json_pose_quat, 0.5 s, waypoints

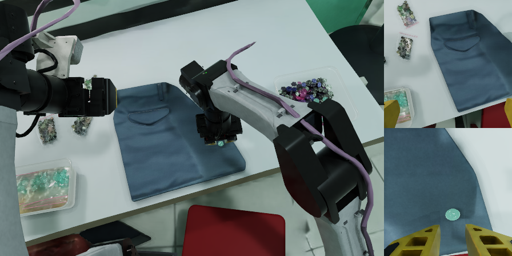R 310 28 49, -3 -1 -100, 16 -99 0, 22. L 275 274 304, 47 2 -88, 2 -100 -1, 94. Camera 3 -3 725, 45 14 -88, 6 -99 -12
{"right": {"position": [0.310, 0.028, 0.049], "rotation": [0.003, 0.997, 0.079, -0.015], "gripper": 0.022}, "left": {"position": [0.275, 0.274, 0.304], "rotation": [0.006, -0.971, -0.006, -0.241], "gripper": 0.094}}

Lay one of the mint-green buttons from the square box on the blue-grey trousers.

{"right": {"position": [0.314, 0.027, 0.027], "rotation": [0.002, 0.997, 0.078, -0.008], "gripper": 0.023}, "left": {"position": [0.274, 0.274, 0.304]}}
